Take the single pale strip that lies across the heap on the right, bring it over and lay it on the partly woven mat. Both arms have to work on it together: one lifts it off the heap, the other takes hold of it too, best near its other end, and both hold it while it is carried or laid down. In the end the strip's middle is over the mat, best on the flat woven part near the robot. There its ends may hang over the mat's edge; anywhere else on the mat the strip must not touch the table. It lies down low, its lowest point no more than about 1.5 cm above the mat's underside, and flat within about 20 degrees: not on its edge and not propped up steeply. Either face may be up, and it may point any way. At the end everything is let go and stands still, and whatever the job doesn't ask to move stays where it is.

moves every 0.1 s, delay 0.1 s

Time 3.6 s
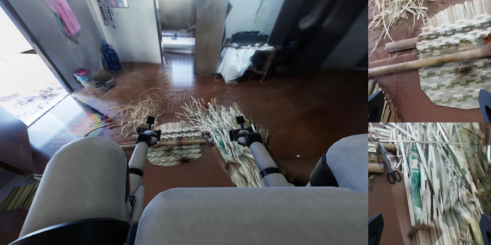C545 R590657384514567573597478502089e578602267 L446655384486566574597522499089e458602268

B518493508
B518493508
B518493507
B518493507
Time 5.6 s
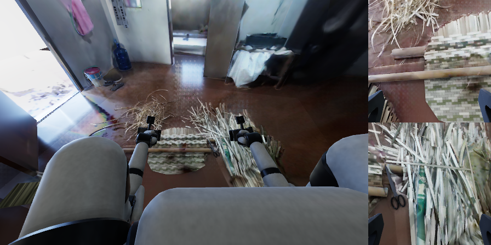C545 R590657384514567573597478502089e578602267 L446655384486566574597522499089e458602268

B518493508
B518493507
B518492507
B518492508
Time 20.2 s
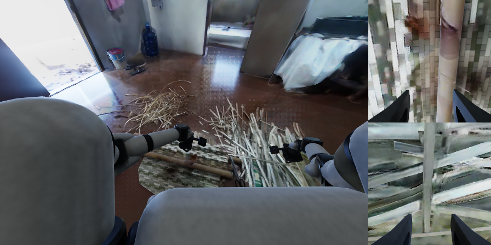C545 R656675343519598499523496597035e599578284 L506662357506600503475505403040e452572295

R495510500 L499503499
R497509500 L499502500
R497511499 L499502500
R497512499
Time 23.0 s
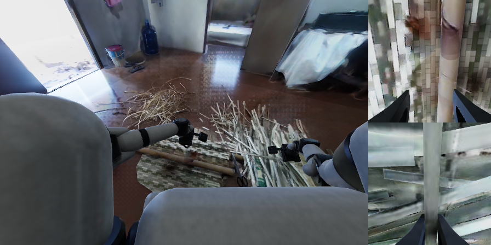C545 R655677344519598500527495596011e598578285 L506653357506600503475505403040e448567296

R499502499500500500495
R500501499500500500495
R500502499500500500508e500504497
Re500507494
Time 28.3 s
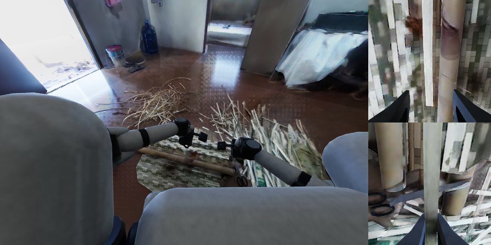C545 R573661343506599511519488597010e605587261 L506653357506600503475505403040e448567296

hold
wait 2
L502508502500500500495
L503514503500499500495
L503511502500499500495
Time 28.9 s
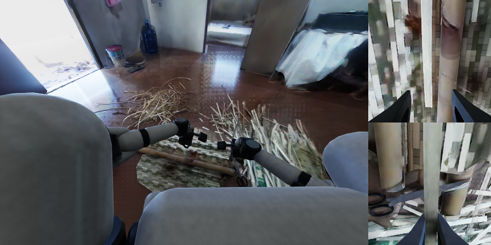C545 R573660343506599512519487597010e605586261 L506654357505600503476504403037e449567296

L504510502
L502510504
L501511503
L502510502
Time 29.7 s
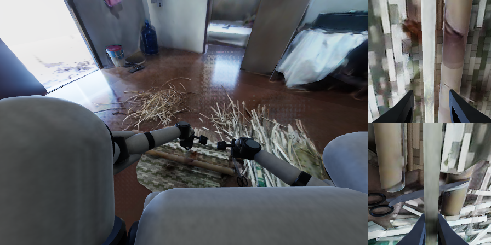C545 R573660343506599512519487597010e605586261 L507661358505600502476504403033e452571296

L501506502
L501503502501500499495
L501501503501499499495
L500501502501499499495
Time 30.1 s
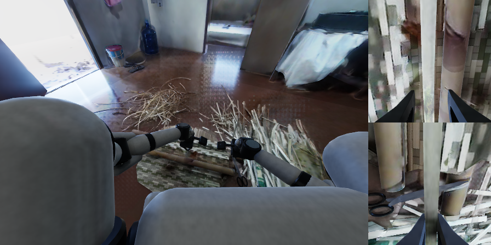C545 R573660343506599512519487597010e605586261 L507662358505600502476504403029e453572296

L500501502501500500495
L500501501500500500495
L500501501500500500495
L500501501500500500495
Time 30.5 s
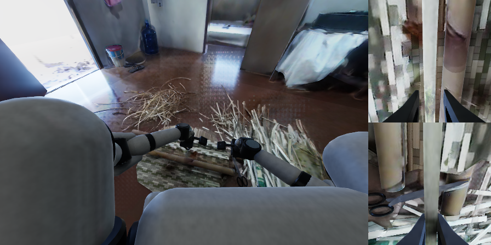C545 R573660343506599512519487597010e605586261 L507662358506600503477504403022e453572296

L500501501500500500495
L500501500500500500495
L500501500500500500495
L500501500500500500495
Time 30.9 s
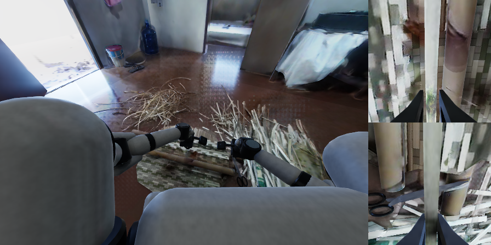C545 R573660343506599512519487597010e605586261 L507662358506600503477504403013e453572296

L500501500500500500495
L500501500500500500495
L500501500500500500495
L500501500500500500495
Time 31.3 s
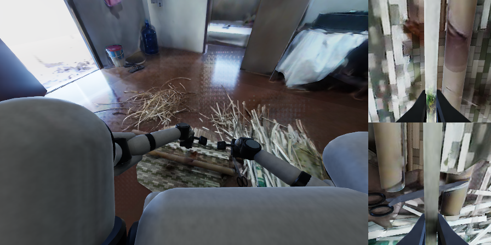C545 R573660343506599512519487597010e605586261 L507662358506600503477504403008e453572296

L500501500500500500495
L500501500500500500508
hold
hold
hold
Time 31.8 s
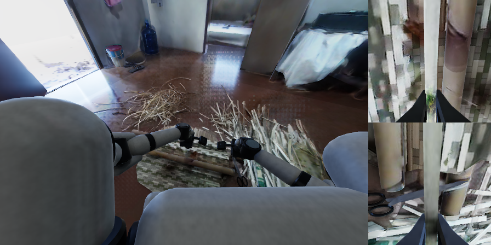C545 R573660343506599512519487597010e605587261 L507662358506600503477504403008e453572295

R489502495 L489502496
R478503491 L478503492
R468505488500501501500 L467505489
R464505487 L463506487501500500500
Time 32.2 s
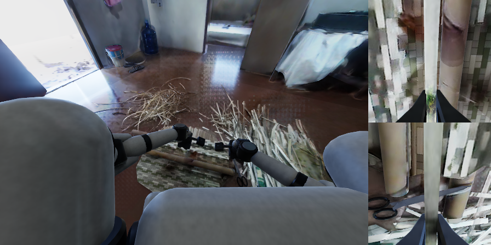C545 R569661341507599513520486597010e603588261 L503663357506600503476505403009e449571294

R468505488 L467505489
R469507488500500501500 L467507489
R469508489 L467508489501500500500
R470508489 L470508488
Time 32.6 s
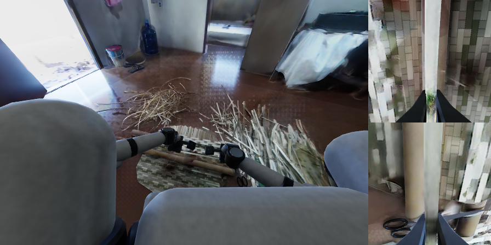C545 R556663336507599514521485597010e598591262 L490665352506600504476506403009e441569289

R470510489 L469509488501500500500
R470511490501501500500 L469510490
R471511490 L471510490
R472514491 L472513490
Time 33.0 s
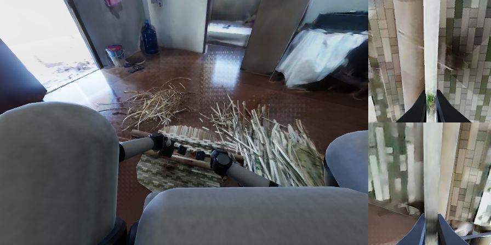C545 R544667332507599514521485597010e590596262 L478669348506600505475507403009e434568284

R472518491 L472518490501500500500
R473519489 L473519489
R479521491 L479521490
R484520495501501500500 L485520495
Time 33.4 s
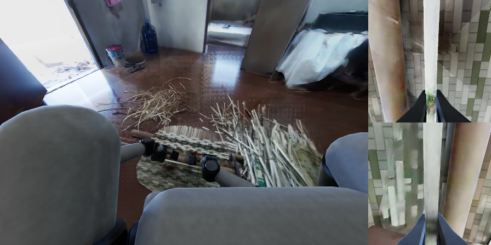C545 R534674328507599514521485597010e582600262 L468675344506600506475507403008e431568281

R486519495 L487519496
R491516496 L491516497
R494513498 L494512499
R496511499 L496510500
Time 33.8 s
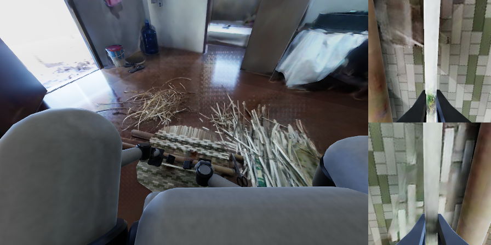C545 R529680326507599514521484596010e576603260 L463682342506600506475507403008e432571280

R498510499 L498509500
R499510500 L499508501
R499510500 L499508501
R499510499 L499508500
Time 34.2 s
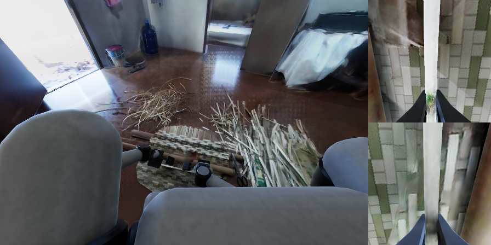C545 R528684326507599515521484596010e573604259 L462685342506600506475507403008e434573280

R499509499 L499508500
R500507498 L499506500
R500504499 L500503500
R500503500
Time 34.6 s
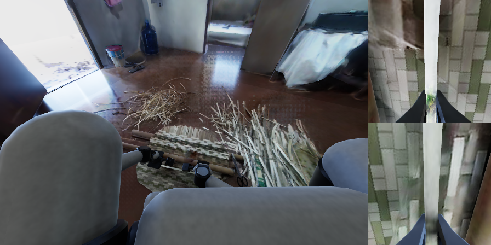C545 R528686326507599515521484596010e572604258 L462688342506600506475507403008e435575280

R500503500
R500502500
R500502500
R500502499
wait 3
R500503500 L500502500
R500505500 L500504500
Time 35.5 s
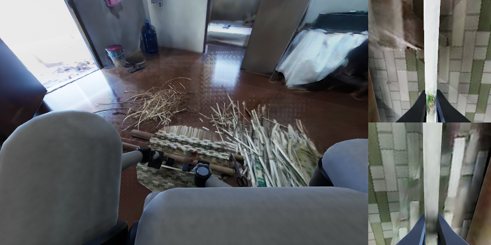C545 R527686326507599515521484596010e572605258 L462688342506600506475507403008e435575280

R500505500 L500506500
R501505499 L500506500
R500505500 L500505500
R500505500 L499505500
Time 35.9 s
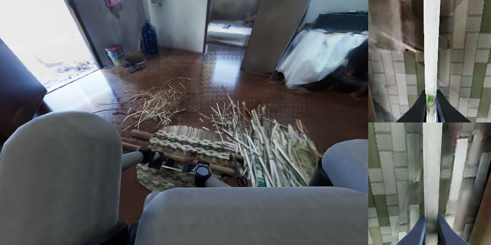C545 R528688326507599515521484596010e571605258 L462690342506600506475507403008e436576280

R500505500 L499506500
R500505500 L500506500
R500506500 L500505500
R500505500 L499505500
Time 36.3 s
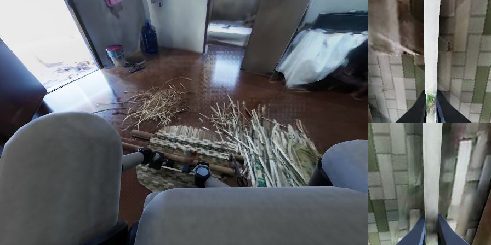C545 R528690326507599515521484596010e570605258 L462691342506600506475508403008e437577280

R500500500 L500500500
R500500500 L500500500
hold
hold
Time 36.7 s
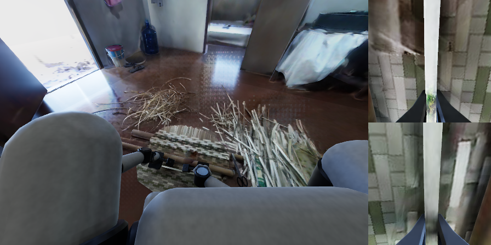C545 R527690326507599515521484596010e569605258 L462691343506600507475508404008e438577281

R500499500 L500499499
R500498500 L500498500
L501498500
hold
hold
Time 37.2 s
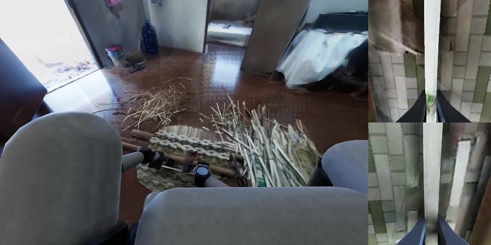C545 R527690326507599515522484596010e569605258 L462691343506600507475508404008e437577280

hold
R500499500 L501499499500500500516
L501498499500500500516
R500499500501500500515 L500497500500500500526
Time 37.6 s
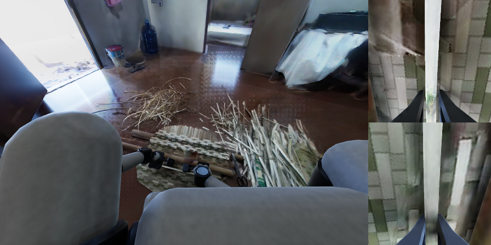C545 R527690326507599514522485596010e570605258 L462691342506600507475508403018e437577280

R500499501501500500515 L498496501500500500518
R500498500500500500526 L498492501500500500514
R500496500500500500518 L498489500499500501506
R500492500500500500514 L498482501
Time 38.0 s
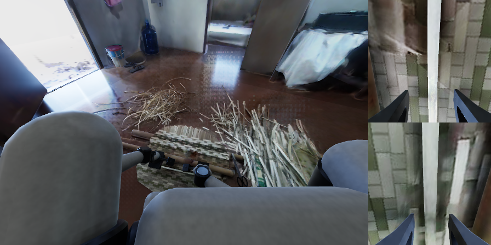C545 R527689326507599514522485596035e570605258 L463688342507600507475508403043e435575280

R501489501501500500506 L498476503
R501477503 L497473505
R502467504 L496473505
R502460508 L496474503
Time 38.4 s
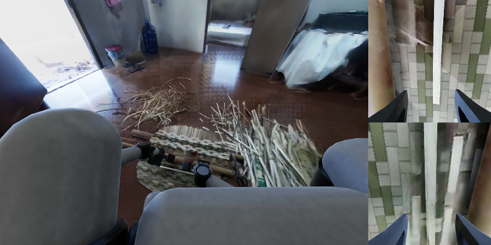C545 R527682325506599514523485596044e574604259 L463679343507600506475508403044e431570280

R505461509 L497475502
R504478506 L496485502
R503494504 L497495501
R502502500 L498501499
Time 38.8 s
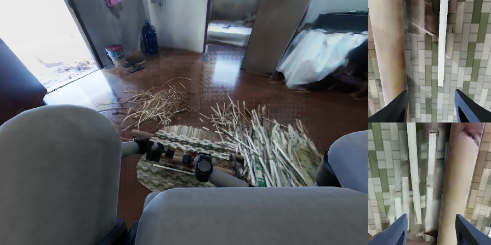C545 R527669329506599516522483596044e579600264 L463671345506600507475508403044e428564279

R502503498 L499501498
R502503498 L499501498
R501503498 L499502498
R500502498 L500502499
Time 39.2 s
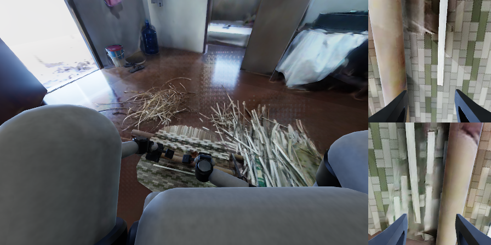C545 R528669329506599516522483596044e579600265 L462670345506600507475508403044e428564279

R500502499 L500501499
hold
hold
hold
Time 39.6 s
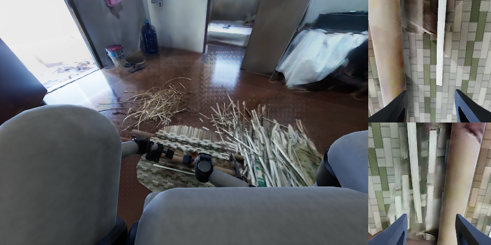C545 R528669328506599515523484596044e579600264 L462671344506600506475508403044e428564279

hold
hold
hold
hold
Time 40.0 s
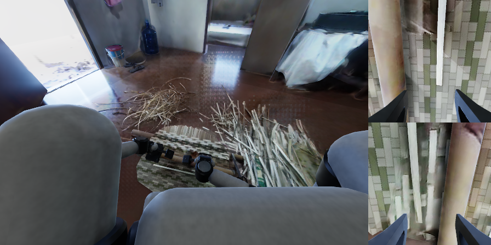C545 R528669328506599515523484596044e579600264 L462671344506600506475508403044e428564279

hold
hold
hold
hold
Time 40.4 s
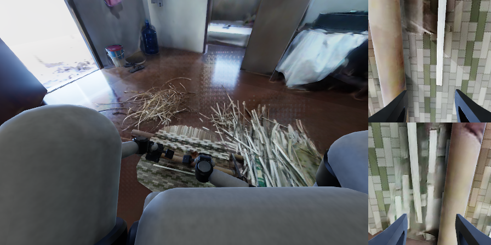C545 R528669328506599515523484596044e579600264 L462671344506600506475508403044e428564279

done
